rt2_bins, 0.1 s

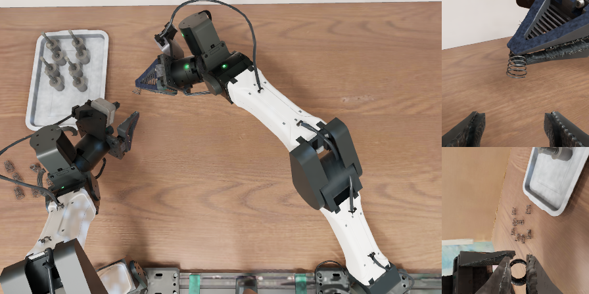R 414 225 179, -4 92 -39, 26 -36 -89, 14. L 354 265 160, 85 -45 -28, -47 -88 3, 42. Camera 28 39 888, 32 2 -95, 0 -100 -2

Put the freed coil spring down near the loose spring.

0 128 128 128 128 128 128 255 128 128 128 128 128 128 143
